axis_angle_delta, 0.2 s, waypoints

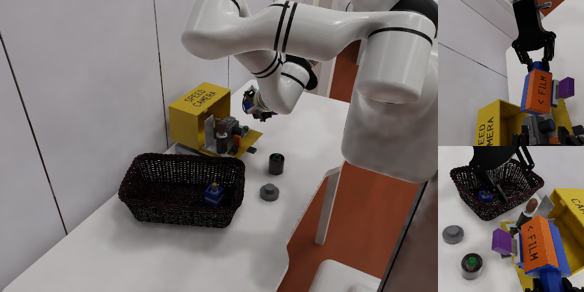R 333 -182 177, 43 55 -71, 90 -33 29, 28. L 329 -33 216, 49 -63 -60, -71 11 -70, 45. Camera -50 783 731, 42 -70 -58, -86 -51 0

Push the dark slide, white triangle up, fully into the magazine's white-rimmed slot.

right position: 2.3 -2.2 -1.2; rotation: -0.30 -0.82 0.48 7.2; gripper: 0.0
left position: 0.2 -0.7 -0.3; rotation: -0.12 0.52 0.84 8.7; gripper: 4.4
